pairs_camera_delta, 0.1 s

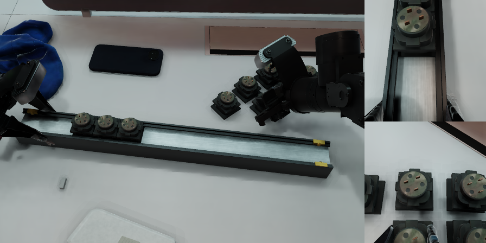R 162 -47 719, -43 -4 90, 79 -49 35, 32. L -250 2 682, 70 49 51, -13 80 -59, 54. Camera 593, 0 -58 -81

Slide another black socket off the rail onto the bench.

R: position x=+0 y=+1 z=+0 rotation rx=-0.4 ry=+0.0 rz=+0.0 grip=+17 | L: position x=+0 y=+0 z=+0 grip=-41
